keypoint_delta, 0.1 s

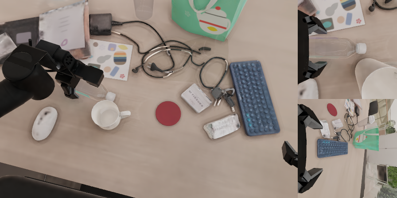R 406 628 88, -12 59 80, 99 5 11, 107. L -239 780 296, 9 100 -4, -38 -1 -93, 83. Camera 810, 0 95 30, 100 0 0

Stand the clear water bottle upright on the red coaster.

L514498495487502501490501509
